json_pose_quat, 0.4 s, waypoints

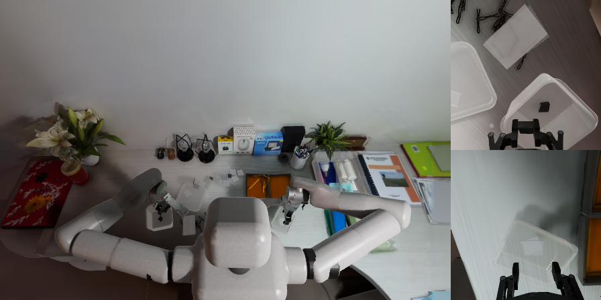R 276 -248 78, 0 0 -100, 100 -8 0, 48. L 314 326 98, -1 1 -100, -83 56 1, 21. Camera -140 40 1234, 57 0 -82, -1 -100 0
{"right": {"position": [0.276, -0.248, 0.078], "rotation": [0.003, -0.736, -0.677, 0.000], "gripper": 0.048}, "left": {"position": [0.314, 0.326, 0.098], "rotation": [0.003, 0.471, -0.882, -0.006], "gripper": 0.021}}

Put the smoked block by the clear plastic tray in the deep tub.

{"left": {"position": [0.281, 0.353, 0.099], "rotation": [0.002, 0.472, -0.882, 0.000], "gripper": 0.000}}
